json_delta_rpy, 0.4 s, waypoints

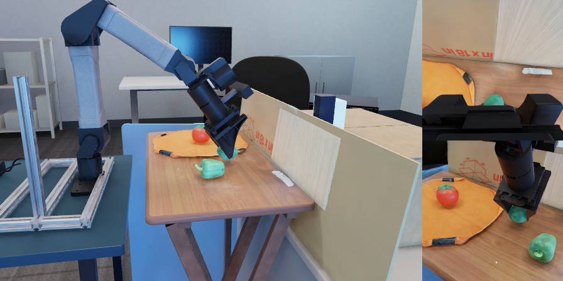R 354 -37 32, 60 6 -80, 11 -99 0, 43. Camera 151 -897 317, 18 94 -28, 98 -19 1

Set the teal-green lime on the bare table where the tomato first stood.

{"arm": {"position": {"x": -13.0, "y": 2.2, "z": 27.2}, "rotation": {"roll": 0.0, "pitch": 0.1, "yaw": -0.6}, "grip": 0.38}}
